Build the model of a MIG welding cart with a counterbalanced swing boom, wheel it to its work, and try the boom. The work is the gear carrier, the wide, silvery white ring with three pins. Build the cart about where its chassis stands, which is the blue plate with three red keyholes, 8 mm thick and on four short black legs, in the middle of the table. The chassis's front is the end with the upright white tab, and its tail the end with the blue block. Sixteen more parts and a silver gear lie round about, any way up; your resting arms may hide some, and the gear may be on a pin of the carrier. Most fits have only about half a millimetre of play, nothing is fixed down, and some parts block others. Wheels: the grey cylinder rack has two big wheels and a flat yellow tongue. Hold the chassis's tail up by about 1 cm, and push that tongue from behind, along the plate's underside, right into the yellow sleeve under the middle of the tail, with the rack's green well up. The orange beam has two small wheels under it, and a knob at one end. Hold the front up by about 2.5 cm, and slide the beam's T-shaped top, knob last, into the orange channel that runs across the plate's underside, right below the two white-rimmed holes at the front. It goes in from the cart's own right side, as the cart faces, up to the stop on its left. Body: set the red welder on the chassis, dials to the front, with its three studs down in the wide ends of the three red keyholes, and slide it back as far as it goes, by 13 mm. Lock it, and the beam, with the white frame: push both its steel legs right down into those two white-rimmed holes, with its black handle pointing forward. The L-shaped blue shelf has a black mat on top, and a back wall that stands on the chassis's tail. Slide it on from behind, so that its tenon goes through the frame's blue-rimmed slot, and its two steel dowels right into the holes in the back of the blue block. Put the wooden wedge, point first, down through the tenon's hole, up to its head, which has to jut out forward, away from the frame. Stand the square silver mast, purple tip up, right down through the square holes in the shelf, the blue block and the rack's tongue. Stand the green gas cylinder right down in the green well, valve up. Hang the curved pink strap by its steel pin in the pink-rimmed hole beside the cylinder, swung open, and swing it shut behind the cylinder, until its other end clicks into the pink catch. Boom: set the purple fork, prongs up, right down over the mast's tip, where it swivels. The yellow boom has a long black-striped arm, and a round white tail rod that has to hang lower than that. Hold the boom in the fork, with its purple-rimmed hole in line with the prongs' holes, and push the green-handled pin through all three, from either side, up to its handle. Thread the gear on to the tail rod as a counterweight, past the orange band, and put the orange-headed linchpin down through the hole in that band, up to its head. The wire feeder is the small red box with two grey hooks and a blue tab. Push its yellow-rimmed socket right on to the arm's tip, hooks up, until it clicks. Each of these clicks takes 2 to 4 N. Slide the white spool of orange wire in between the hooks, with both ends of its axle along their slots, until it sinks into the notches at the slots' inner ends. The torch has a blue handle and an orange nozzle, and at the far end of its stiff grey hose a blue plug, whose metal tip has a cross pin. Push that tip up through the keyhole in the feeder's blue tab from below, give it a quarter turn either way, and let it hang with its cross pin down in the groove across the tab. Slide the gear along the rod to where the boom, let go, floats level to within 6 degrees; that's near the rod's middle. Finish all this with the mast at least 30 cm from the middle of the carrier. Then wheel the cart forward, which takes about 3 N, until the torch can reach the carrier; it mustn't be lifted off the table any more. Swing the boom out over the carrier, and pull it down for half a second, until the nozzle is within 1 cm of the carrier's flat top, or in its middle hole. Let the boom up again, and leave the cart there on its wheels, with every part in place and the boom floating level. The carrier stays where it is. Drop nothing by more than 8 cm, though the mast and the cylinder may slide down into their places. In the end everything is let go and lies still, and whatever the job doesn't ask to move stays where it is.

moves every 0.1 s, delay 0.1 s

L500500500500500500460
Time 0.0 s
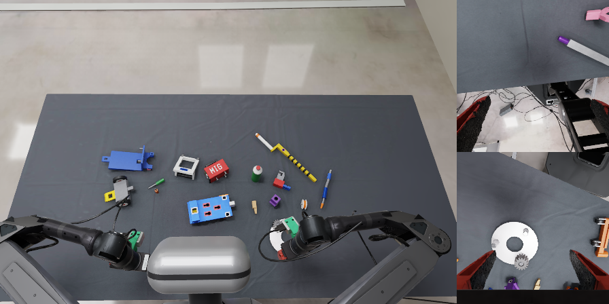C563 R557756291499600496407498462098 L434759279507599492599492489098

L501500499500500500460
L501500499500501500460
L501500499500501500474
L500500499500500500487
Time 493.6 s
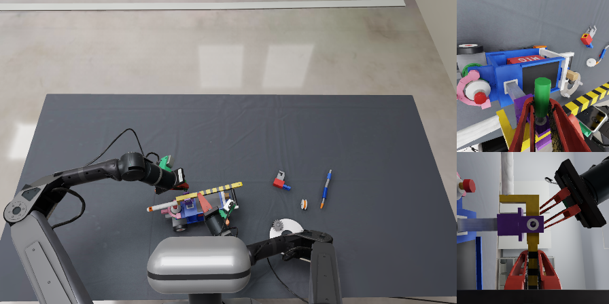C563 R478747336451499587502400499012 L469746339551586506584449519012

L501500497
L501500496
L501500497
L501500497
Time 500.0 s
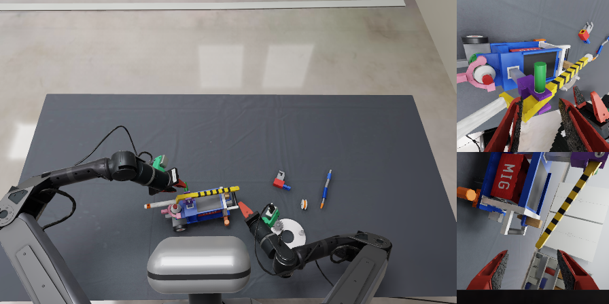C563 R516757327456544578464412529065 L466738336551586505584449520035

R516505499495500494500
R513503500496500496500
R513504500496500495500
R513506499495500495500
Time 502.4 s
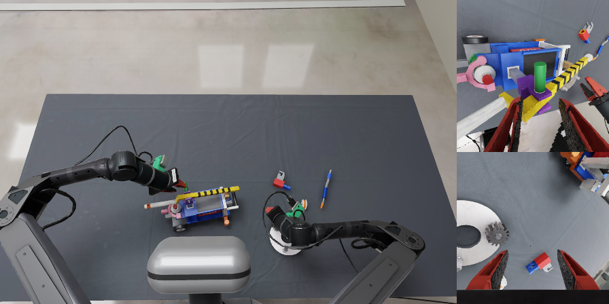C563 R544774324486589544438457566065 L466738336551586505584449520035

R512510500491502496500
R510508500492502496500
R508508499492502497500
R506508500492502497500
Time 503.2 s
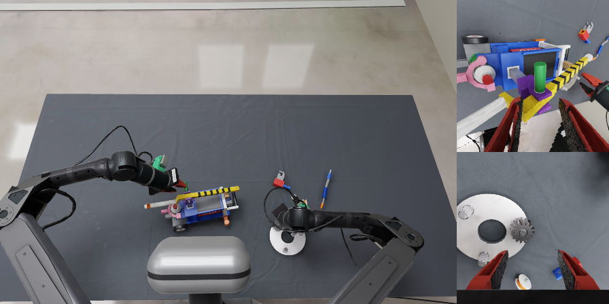C563 R552781322496597523440479577065 L466738336551586505584449520035

R501503501496501499500
R501505499495501499500
R500505499494501499500
R500505499495501499500
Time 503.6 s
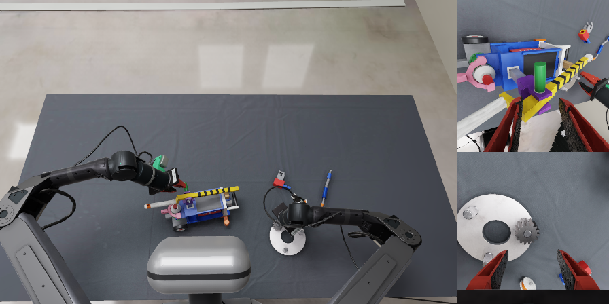C563 R552782322498598518441484579065 L466738336551586505584449520035

R500504500495501499500
R500504499495501500500
R500503500496501500500
R500503500497501499500
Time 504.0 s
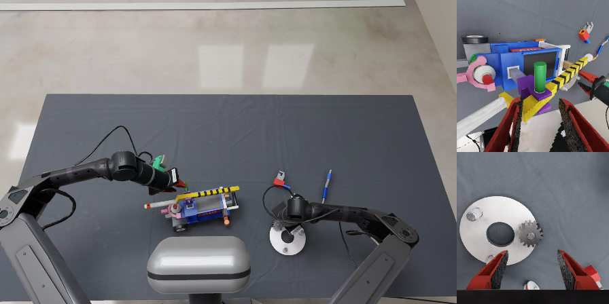C563 R553784322499599511442491581065 L466738336551586505584449520035

R499503500497500499500
R498502499
R499502499497501500500
R499503498497501500500
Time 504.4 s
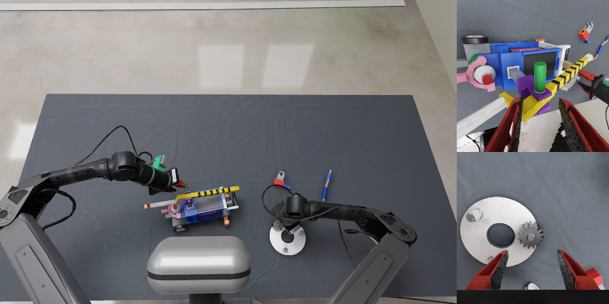C563 R553785322500600508442493581065 L466738336551586505584449520035

R498503499497501500500
R497503499497500500500
R497503499497500500500
R498502499497501500500
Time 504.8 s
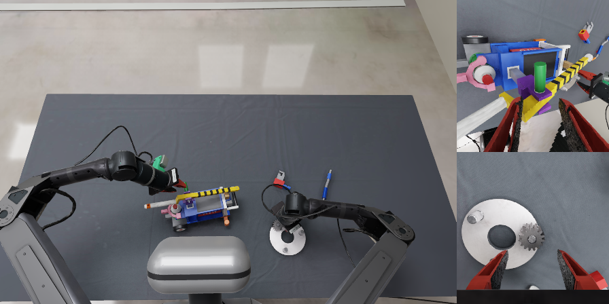C563 R552786322500600505443496582065 L466738336551586505584449520035

R498502499497501500500
R498503499
R498503499497500500500
R499502499
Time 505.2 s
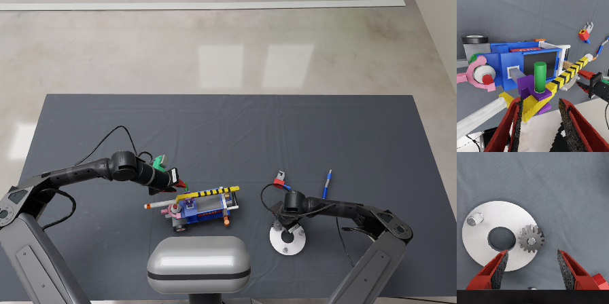C563 R552786322500600502444498583065 L466738336551586505584449520035

hold
hold
hold
R499505499
R499509499
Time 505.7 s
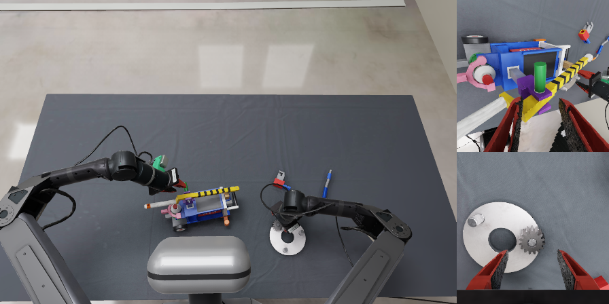C563 R552787322500600501444500583065 L466738336551586505584449520035

R499511498
R499510499
R498509500
R498508500500501500500
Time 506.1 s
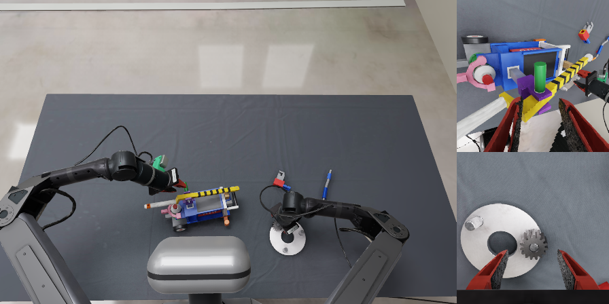C563 R552790321501600500444501583065 L466738336551586505584449520035

R499507500
R500506500
R500506501
R500506501
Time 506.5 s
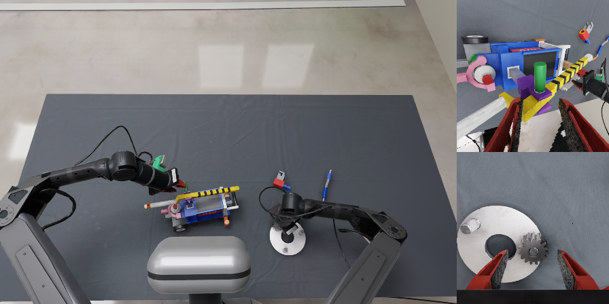C563 R552793321501600500445501583065 L466738336551586505584449520035

R499506500
R499505500
R499504501
R499504501
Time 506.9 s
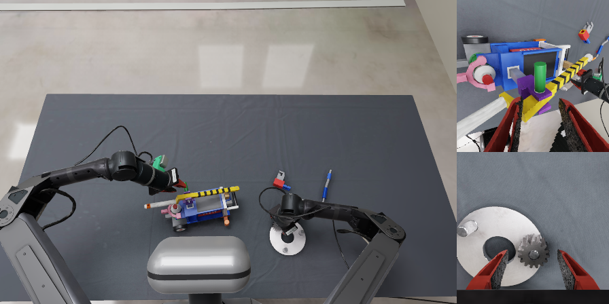C563 R552795321501600499445501584065 L466738336551586505584449520035

R499504500
R500504500
R500503501
R500503501
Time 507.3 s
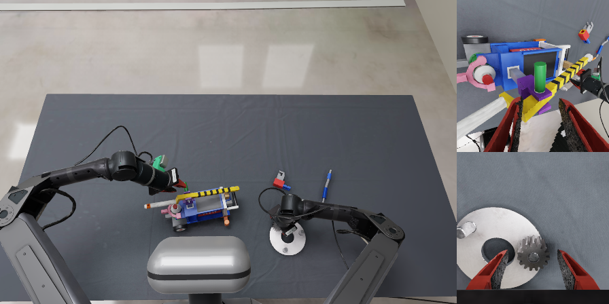C563 R552796321501600499445501584065 L466738336551586505584449520035

R499503501
R499503500
R499503500
R500503500
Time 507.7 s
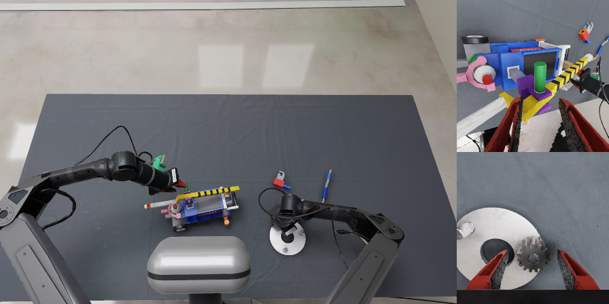C563 R552797321501600500445501584065 L466738336551586505584449520035

R500503501
R500503501
R500503501
R499503500
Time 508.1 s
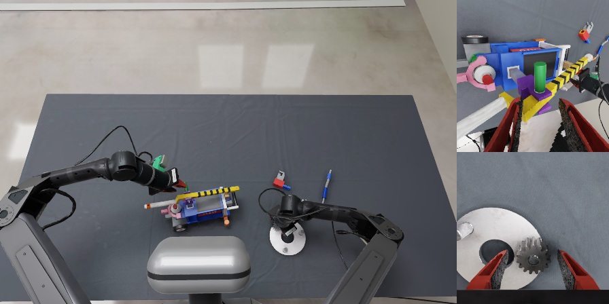C563 R552798321501600500445501584065 L466738336551586505584449520035

R499502501
hold
R500500501500500500460
R499500500500500500460
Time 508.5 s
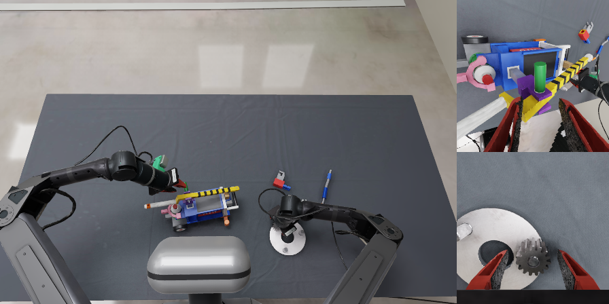C563 R552798321501600499445501584059 L466738336551586505584449520035

R500500500500500500460
R500500500500500500461
R500500500500500500461
R500500500500500500461
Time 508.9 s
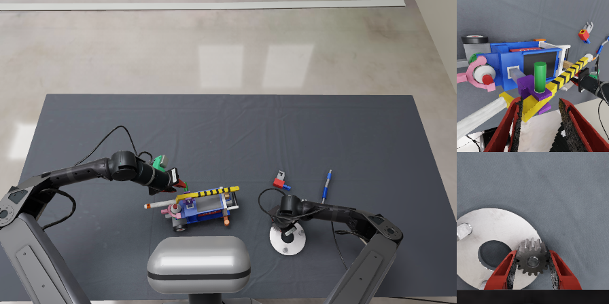C563 R551798321501600500445501583040 L466738336551586505584449520035

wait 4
R500499500
R500498500
R500497500
R500497500
R500497500
R500496500
R500495500
R500494500
R499494500
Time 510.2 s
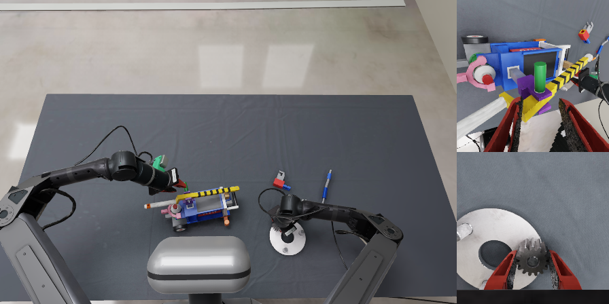C563 R551798321501600499445501583040 L466738336551586505584449520035

R499495500
R500495500
R500494500
R499494500
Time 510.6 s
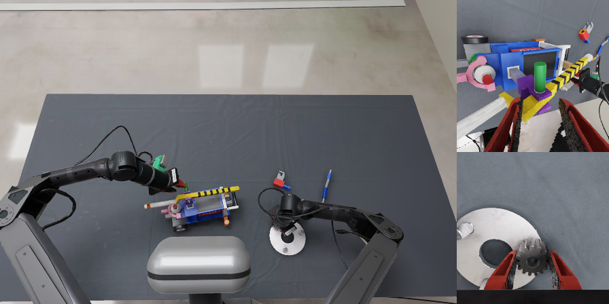C563 R551797321501600499445501583040 L466738336551586505584449520035

R499494500
R500494500
R500494500
R500495500
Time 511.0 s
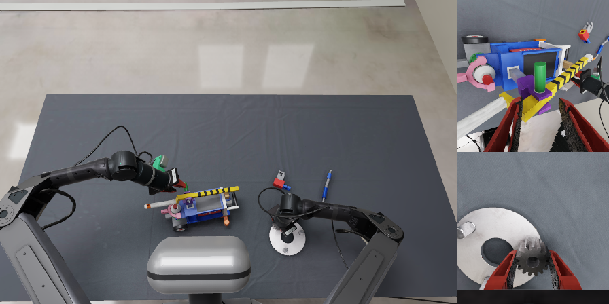C563 R551796321501600499445501583040 L466738336551586505584449520035

R500495500
R500494500
R500494500
R500494500
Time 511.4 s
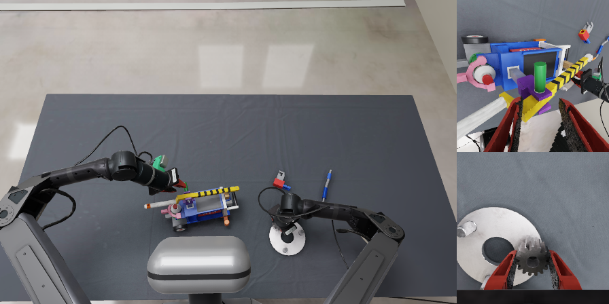C563 R551795321501600499445501583040 L466738336551586505584449520035

R500495500
R500495500
R500494500
R500494500
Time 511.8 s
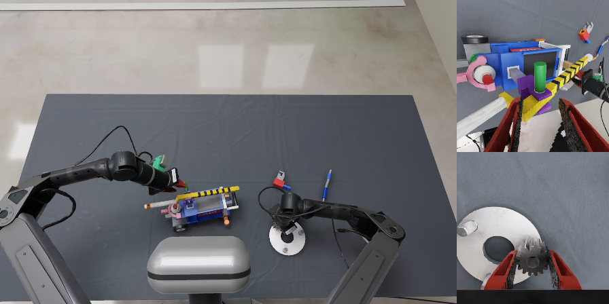C563 R551794321501600499445501583040 L466738336551586505584449520035

R500494500
R501495500
R500495500
R500495500
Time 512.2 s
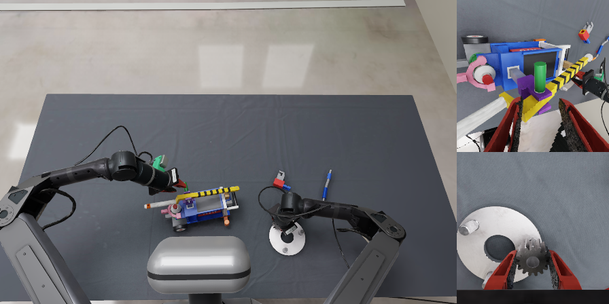C563 R551793321501600499445501583040 L466738336551586505584449520035

R501494500
R501495500
R501496500
R501497500
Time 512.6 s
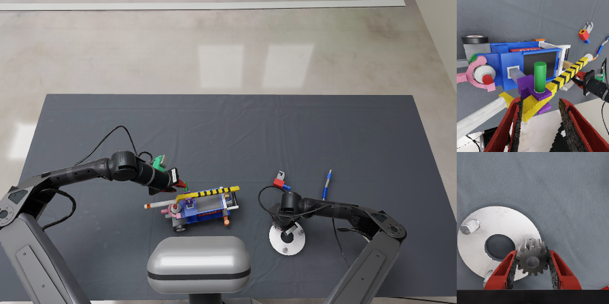C563 R551792321500600499444501583040 L466738336551586505584449520035

R501497500
R501497500
R501497500
hold
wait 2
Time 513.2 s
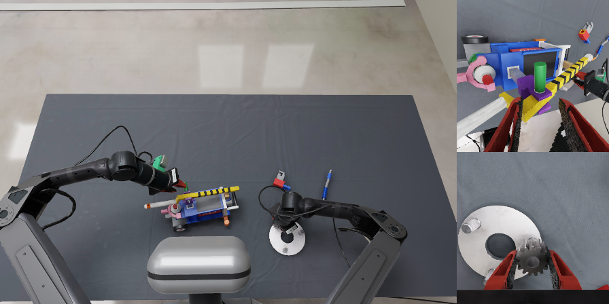C563 R551791321500600499445501583040 L466738336551586505584449520035

hold
R498489500 L499492500503502497505
R497478500500500501490 L498483500504505494505
R485466504501498506490 L495474500506507490511
R476460506500497509490 L493471501508508488509
R477469506501497508490 L493480502506505491514
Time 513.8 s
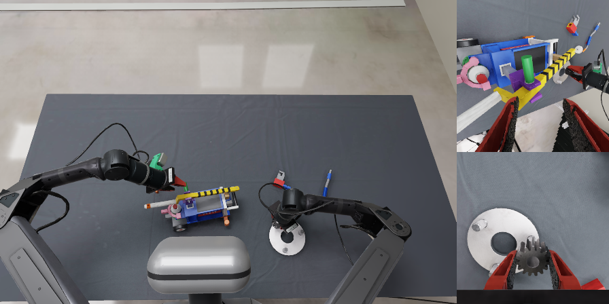C563 R548782321496600498444499583040 L466732335560580505580440508045

R484482505501498505490 L494489502503502495510
R486490501500498504490 L497493501502502497506
R485490501500498505490 L499494500502502497500
R485489502500498505490 L499494501502502496500
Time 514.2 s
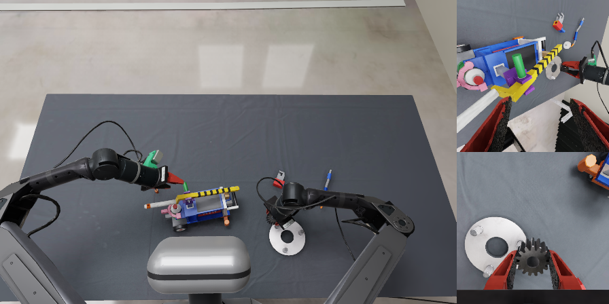C563 R543775322490599498443496582040 L464728335565576505576435501057

R486490502500498505490 L498494501502502496500
R485490503500497505490 L498494501502502496500
R486491503500498504490 L498495501502502496500
R486491503500498504490 L498495501502501497508
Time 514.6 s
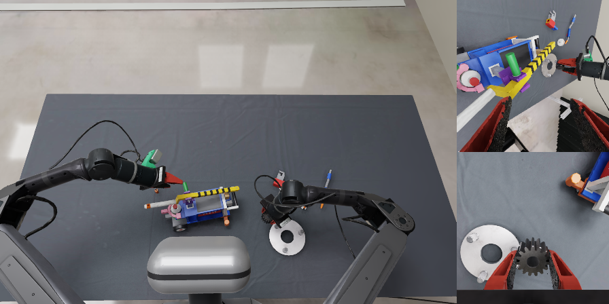C563 R537770322483599497441492580040 L464725335569572505572431495057

R486491503500498504490 L497496501502501497508
R486490504500498505490 L498496501502502496505
R485490504500499505490 L498496501502502496500
R485491504500499505490 L498496502502502496500
